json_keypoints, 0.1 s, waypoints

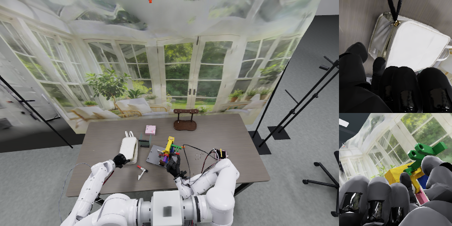R 372 -61 237, 78 -35 52, -39 -92 -2, 33, tips -21 -129 207, -9 -165 201, -10 -118 108, 4 -116 106, 15 -113 97. L 381 339 102, -1 1 -100, 84 -55 -1, 21, tips -12 143 196, -3 158 184, -8 128 111, 4 125 96, 20 119 86. Camera -103 -8 1268, 65 -3 -76, -5 -100 -1
{"right": {"points": [278.9, -19.4, 174.2, 382.8, -36.5, 237.5, 362.0, -85.3, 236.2], "thumb": [-21.5, -129.0, 207.0], "index": [-8.8, -165.2, 200.8], "middle": [-9.8, -117.6, 108.0], "ring": [4.2, -115.6, 106.4], "little": [15.2, -112.7, 96.6]}, "left": {"points": [382.5, 337.2, 222.4, 398.7, 327.2, 102.1, 364.1, 350.0, 102.7], "thumb": [-12.3, 142.6, 196.4], "index": [-2.7, 158.5, 183.6], "middle": [-7.9, 128.4, 111.3], "ring": [4.3, 124.9, 96.3], "little": [20.3, 118.7, 86.2]}}

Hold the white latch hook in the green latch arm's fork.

{"right": {"points": [267.7, -24.0, 167.7, 372.6, -40.8, 229.9, 350.7, -91.4, 228.6], "thumb": [-20.0, -129.8, 206.8], "index": [-8.2, -164.1, 200.3], "middle": [-9.7, -117.6, 108.1], "ring": [4.2, -115.5, 106.5], "little": [15.1, -112.8, 96.4]}, "left": {"points": [382.0, 337.1, 222.3, 399.5, 326.2, 102.0, 362.6, 350.7, 102.6], "thumb": [-11.6, 143.1, 196.2], "index": [-2.4, 157.8, 183.1], "middle": [-8.0, 128.5, 111.1]}}
